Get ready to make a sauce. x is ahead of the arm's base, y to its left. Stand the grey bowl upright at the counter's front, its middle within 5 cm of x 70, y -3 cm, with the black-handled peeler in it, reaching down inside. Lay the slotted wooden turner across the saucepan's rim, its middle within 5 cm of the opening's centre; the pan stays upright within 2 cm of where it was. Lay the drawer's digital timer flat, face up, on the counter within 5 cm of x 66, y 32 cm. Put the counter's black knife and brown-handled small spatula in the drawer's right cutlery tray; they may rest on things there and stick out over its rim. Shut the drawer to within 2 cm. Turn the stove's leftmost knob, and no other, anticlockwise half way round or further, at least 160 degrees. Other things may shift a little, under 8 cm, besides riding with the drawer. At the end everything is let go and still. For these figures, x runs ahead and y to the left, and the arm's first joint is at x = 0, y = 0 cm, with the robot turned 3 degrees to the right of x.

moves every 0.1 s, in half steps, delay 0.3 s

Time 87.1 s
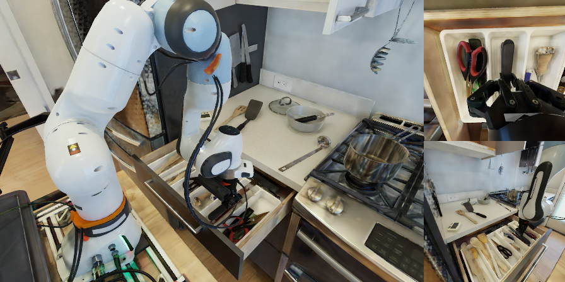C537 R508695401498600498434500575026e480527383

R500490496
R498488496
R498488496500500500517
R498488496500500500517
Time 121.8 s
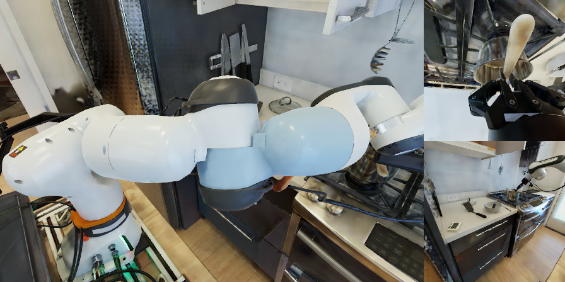C537 R631627400521580556408497539018e504563328

R502506498
R500504496
R498502496
R498500498
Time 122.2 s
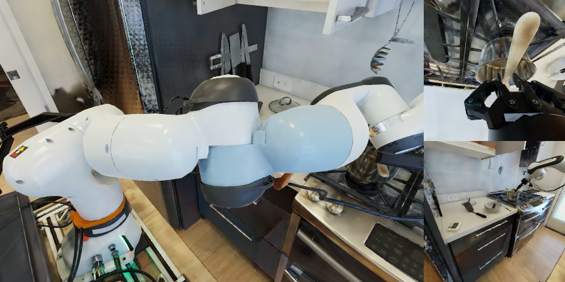C537 R633628400522581554407500538038e504563329

R496500500
R496500500
R496500500
R496500500
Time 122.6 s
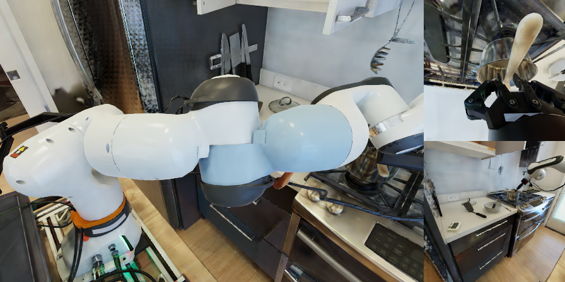C537 R633628399522581554407501538038e504563330

R496500500
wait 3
R493484489
R490466479
R475442462
R460424450
R436428450497532516500
R417440457495564530500
R394460467492594542500
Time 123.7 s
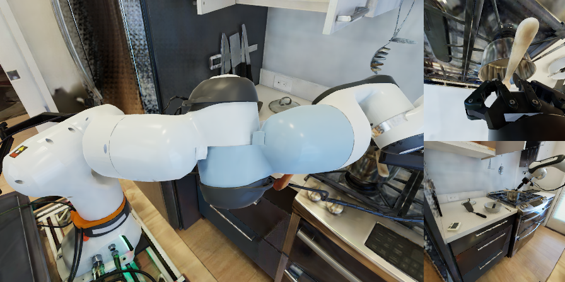C537 R633624397523581555408500538038e503561327

R378476471490612549500
R367492464487622553500e400302540
R361496454487628553500e394306569
R368496444496632550500
